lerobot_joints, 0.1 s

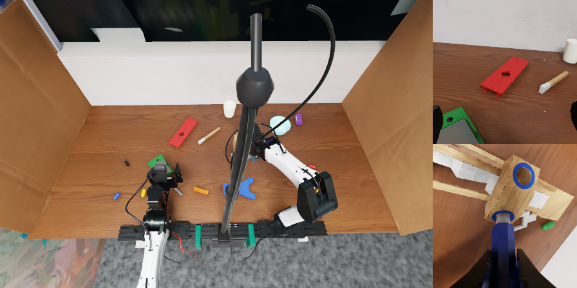R joints 26 83 61 -40 10 -95, 333 -132 148, 49 4 -87, 77 44 46, 17. L joints -3 0 1 -7 1 -8, 242 240 172, 99 -4 -10, -3 -99 13, 91. Camera -184 42 995, 55 -2 -84, -2 -100 1
{"right_j1.pos": 26.0, "right_j2.pos": 83.4, "right_j3.pos": 61.4, "right_j4.pos": -40.2, "right_j5.pos": 9.9, "right_j6.pos": -94.7, "right_grip.pos": 18, "left_j1.pos": -2.6, "left_j2.pos": 0.0, "left_j3.pos": 0.9, "left_j4.pos": -7.3, "left_j5.pos": 1.1, "left_j6.pos": -8.2, "left_grip.pos": 100}

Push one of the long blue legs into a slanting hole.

{"right_j1.pos": 26.4, "right_j2.pos": 83.9, "right_j3.pos": 61.5, "right_j4.pos": -40.2, "right_j5.pos": 10.5, "right_j6.pos": -94.4, "right_grip.pos": 2, "left_j1.pos": -2.6, "left_j2.pos": 0.0, "left_j3.pos": 0.9, "left_j4.pos": -7.3, "left_j5.pos": 1.1, "left_j6.pos": -8.2, "left_grip.pos": 100}
